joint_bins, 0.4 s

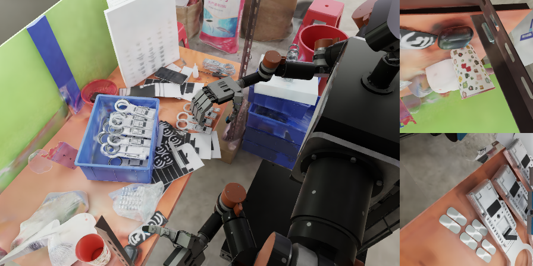R joints 131 -71 -128 -71 -63 -30 104, 442 -151 24, -3 15 -99, -92 -38 -3, 88, tips -101 -50 144, -131 -157 145, -102 -171 142, -74 -188 139. L joints -96 -87 -40 89 95 -130 31, 386 485 148, 94 2 -33, -13 95 -30, 144, tips -105 35 147, -157 204 127, -127 222 126, -95 234 127. Camera 128 617 1039, 28 -53 -80, -88 -47 0

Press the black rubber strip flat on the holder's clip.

129 131 125 118 117 133 145 163 128 128 128 128 128 128 128 128 128 128 128 128 128 128 128 128 128 128 128 254 128 128 128 128 128 128 128 128 128 128 128 128
